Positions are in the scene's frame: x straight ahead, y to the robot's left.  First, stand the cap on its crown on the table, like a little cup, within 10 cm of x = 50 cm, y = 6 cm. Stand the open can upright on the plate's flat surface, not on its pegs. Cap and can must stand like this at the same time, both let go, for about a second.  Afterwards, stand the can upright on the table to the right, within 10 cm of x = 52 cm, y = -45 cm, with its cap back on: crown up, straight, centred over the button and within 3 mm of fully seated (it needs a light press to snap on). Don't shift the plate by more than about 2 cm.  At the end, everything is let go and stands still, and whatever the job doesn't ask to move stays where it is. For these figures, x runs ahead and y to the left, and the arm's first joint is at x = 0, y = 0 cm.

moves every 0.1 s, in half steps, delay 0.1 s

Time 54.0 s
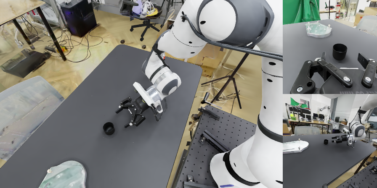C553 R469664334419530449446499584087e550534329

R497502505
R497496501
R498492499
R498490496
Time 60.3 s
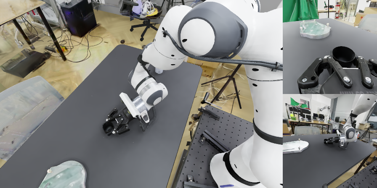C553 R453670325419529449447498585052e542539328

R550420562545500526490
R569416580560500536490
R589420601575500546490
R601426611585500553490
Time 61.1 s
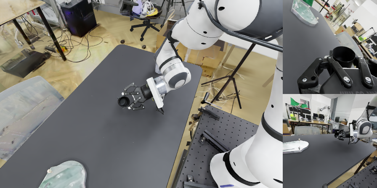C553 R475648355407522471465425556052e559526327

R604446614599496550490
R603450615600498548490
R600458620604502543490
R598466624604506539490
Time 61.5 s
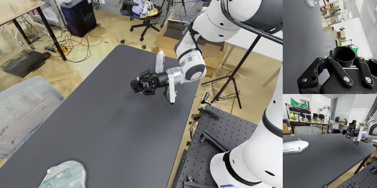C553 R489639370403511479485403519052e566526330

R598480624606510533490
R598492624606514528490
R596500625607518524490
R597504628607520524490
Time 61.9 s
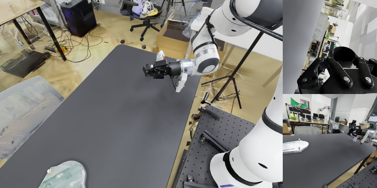C553 R503632388400503492500405469052e574527333

R598502631609522525490
R597502635609524525490
R596504637609526525490
R598506638609526525490
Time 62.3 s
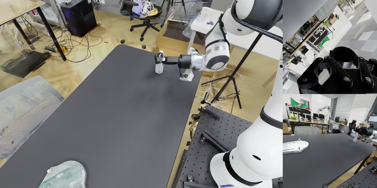C553 R518627406400493503502434425052e580533340

R583512631603524523490
R572518626596522522490
R539528611580518518490
R511534599566512516490
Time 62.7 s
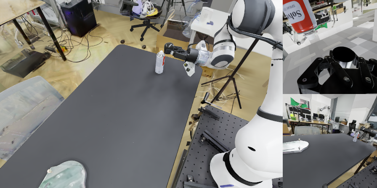C553 R531625424403480510495475403052e585543348

R476540578547508512490
R453544562532504510490
R449544547522502507490
R452544540515502503490
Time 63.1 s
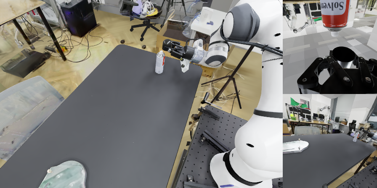C553 R527627434404473510492495400052e585553354

R468540529512502501490
R484536523510502499490
R497532519508504498490
R502530518508504498490
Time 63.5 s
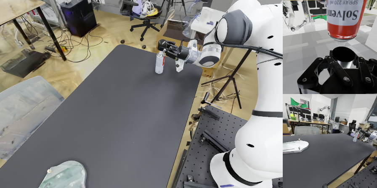C553 R522628436405471508493497400052e584557355

R503528517508506498490
R504528515508506498490
R504526512506504499490
R502518508
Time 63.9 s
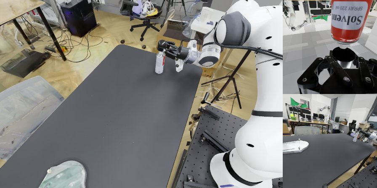C553 R522631437404472508491500400052e584559356

R503508507
R502500504
R502496501
R500494500
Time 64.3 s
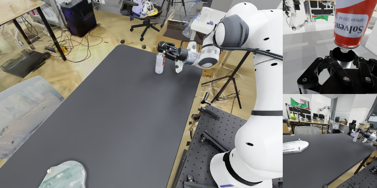C553 R522632438405471509491501400052e584561357

R499496497
R498498496
R498498496
R499498497
R499498497
R501498496
R501498496
R501506496
R501514496
R501528496
R501536496
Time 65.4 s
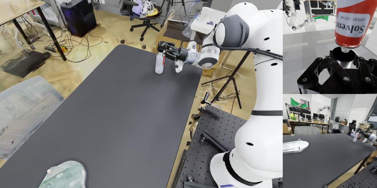C553 R522633439405472509490501400051e584562357

R501536496
R499536497
R500532500
R499528502
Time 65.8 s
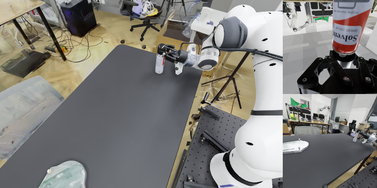C553 R522637438404472510490499400051e584563358

R499526504
R499526504
R499526504
R499524504e490534508
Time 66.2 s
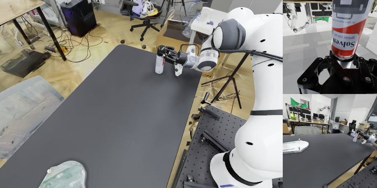C553 R522639438404472510490499400051e584565358

R501520503e488530507
R499518502
R498518499
R499518497
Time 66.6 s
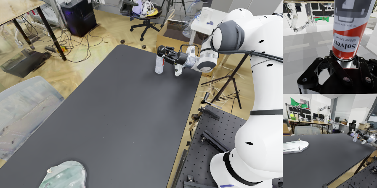C553 R522640438405472510490499401051e584566358

R499518497
R499518497
R499516497
R499516497
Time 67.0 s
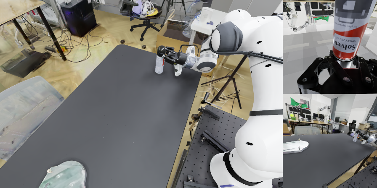C553 R522640438405471509491500400051e583567359

R500514500
R500506500
R500506500
R501506498
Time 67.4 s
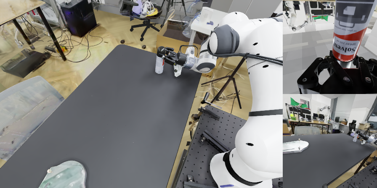C553 R522641438405470508491501400051e583569359

R501506498
R501506498
R501506498
R501506498
R501506498
R501506498
R501506498
R501506498
R501504498
R501502498
hold
R501502498499500497536
R501502498499500497536
R501502498499500497536
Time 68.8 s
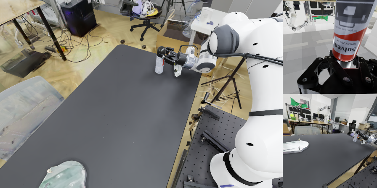C553 R522642438405471508491501400056e583569359

R498494499500500500527
R497484501502500501517
R496480502502500501508
R496480502
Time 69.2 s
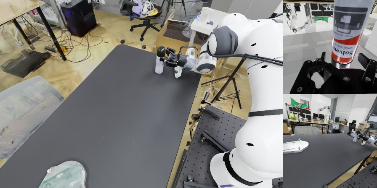C553 R523644438404472509491501400087e582570359

R497482501
R498486499
R498490499
R499496497
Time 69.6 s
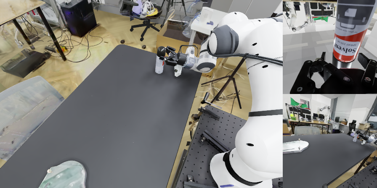C553 R522642439404472508491502400087e582569359

R501500496
R502502497
R521498495
R537490496
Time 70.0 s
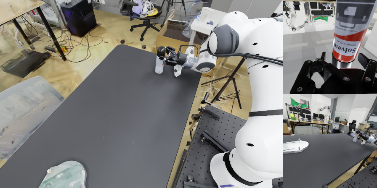C553 R522641438405471508491501400087e583568359

R561476495
R581464494
R590452491
R594446489
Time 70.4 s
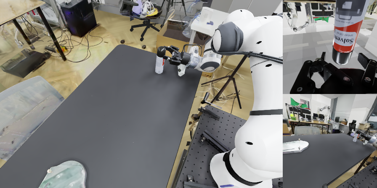C553 R529639438404473509490502401087e586566358

R584444487
R572444486
R545458487497496505500e504480493
R524474490495496504500e495490497
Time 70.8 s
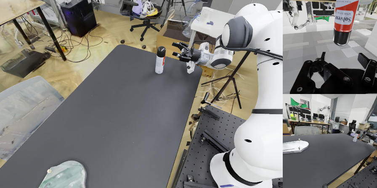C553 R543632437404472510489502401087e590561357

R508486491496496502500
R500494493
R497494493
R499494494
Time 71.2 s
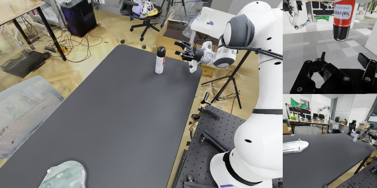C553 R543631436404472510490501401087e591560356

R501494498
R503496502
R504498505
R501500506
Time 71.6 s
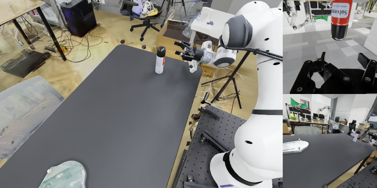C553 R543630436404472508491500400087e590560356

R501500503
R499502502
hold
hold
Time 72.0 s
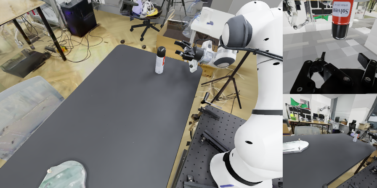C553 R543630436404472509491500400087e590560356

hold
hold
hold
hold
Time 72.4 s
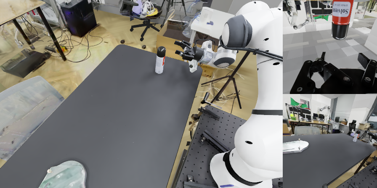C553 R543630436404472509491500400087e589560356

hold
hold
hold
hold
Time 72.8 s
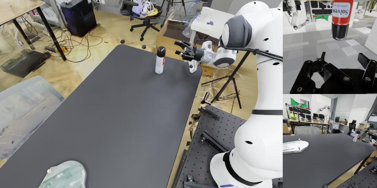C553 R543630436404472509491500400087e589560357

hold
hold
hold
hold
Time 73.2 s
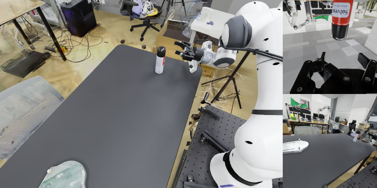C553 R543630436404472509491500400087e589560357

done
